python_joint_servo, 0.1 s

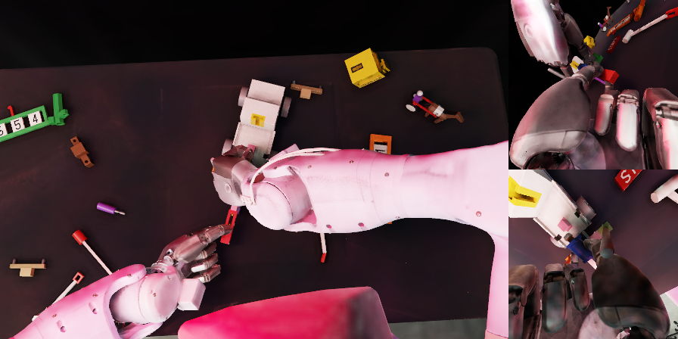R joints 104 -16 -40 97 -127 12 -9, 417 24 74, 47 -19 -86, -36 -93 1, 23, tips -51 -73 198, -47 -105 199, -28 -75 101, -8 -76 93, 11 -84 84. L joints 45 -61 1 114 15 -26 0, 311 65 70, 36 -93 -3, -3 3 -100, 10, tips -43 86 191, -43 104 191, -28 79 97, -7 80 91, 12 87 82. Camera 240 24 946, 20 -2 -98, -11 -99 0
right.servo_j([1.812, -0.274, -0.700, 1.686, -2.223, 0.209, -0.155])
right.gripper.move(0.023)
right.move_thumb(-0.051, -0.073, 0.198)
right.move_index(-0.047, -0.105, 0.199)
right.move_middle(-0.028, -0.075, 0.101)
right.move_ring(-0.008, -0.076, 0.093)
right.move_little(0.011, -0.084, 0.084)
left.servo_j([0.779, -1.072, 0.012, 1.992, 0.255, -0.453, 0.001])
left.gripper.move(0.010)
left.move_thumb(-0.043, 0.086, 0.191)
left.move_index(-0.043, 0.104, 0.191)
left.move_middle(-0.028, 0.079, 0.097)
left.move_ring(-0.007, 0.080, 0.091)
left.move_little(0.012, 0.087, 0.082)

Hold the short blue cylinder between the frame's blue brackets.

right.gripper.move(0.000)
right.move_thumb(-0.051, -0.072, 0.198)
left.servo_j([0.783, -1.065, 0.015, 1.986, 0.259, -0.456, -0.005])
left.gripper.move(0.000)
left.move_thumb(-0.044, 0.085, 0.191)
left.move_index(-0.043, 0.104, 0.190)
left.move_middle(-0.028, 0.079, 0.096)
